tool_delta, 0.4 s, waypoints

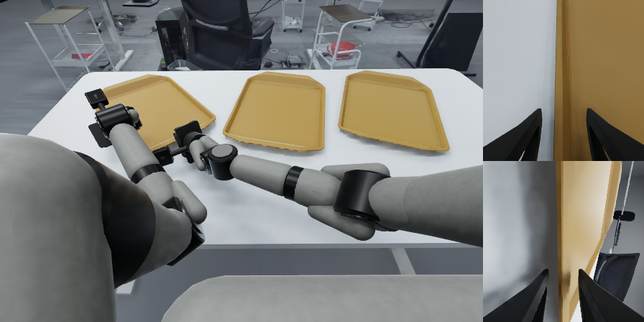R -182 462 538, -56 42 72, -26 -91 33, 25. L -390 458 559, -48 62 62, 79 0 61, 39. Base. Camera 490, -1 72 69, 100 1 0

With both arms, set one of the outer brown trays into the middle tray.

R502504523500500500501 L489502512500500500501 B500500500
